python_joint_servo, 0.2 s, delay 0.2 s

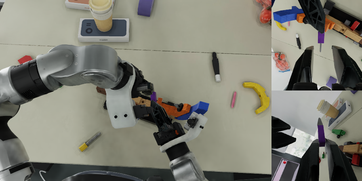R joints -2 -46 42 -47 86 -19 -23, 261 -35 171, 86 51 -1, 23 -42 -88, 8. L joints -102 56 -68 -8 -10 -20 -70, 265 -6 218, 16 -44 -88, -8 89 -46, 24. Camera 62 -18 683, 41 6 -91, 14 -99 0
right.servo_j([-0.041, -0.799, 0.727, -0.815, 1.506, -0.334, -0.406])
right.gripper.move(0.008)
left.servo_j([-1.785, 0.977, -1.190, -0.133, -0.174, -0.341, -1.229])
left.gripper.move(0.024)

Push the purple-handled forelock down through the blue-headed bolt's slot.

right.servo_j([-0.040, -0.759, 0.711, -0.826, 1.501, -0.306, -0.419])
right.gripper.move(0.000)
